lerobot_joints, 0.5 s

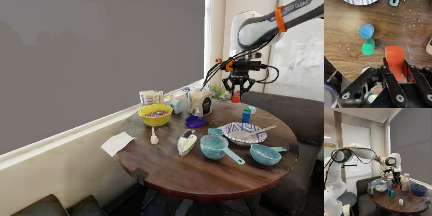R joints -33 6 21 -106 -4 112 69, 573 -138 106, 1 -2 -100, 98 20 1, 29. Camera 302 599 374, 68 -63 -38, -70 -70 -9
{"j1.pos": -33.0, "j2.pos": 5.7, "j3.pos": 20.9, "j4.pos": -106.1, "j5.pos": -4.4, "j6.pos": 111.9, "j7.pos": 68.6, "grip.pos": 33}

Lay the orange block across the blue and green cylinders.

{"j1.pos": -33.1, "j2.pos": 5.8, "j3.pos": 20.6, "j4.pos": -106.0, "j5.pos": -3.1, "j6.pos": 111.1, "j7.pos": 66.7, "grip.pos": 0}
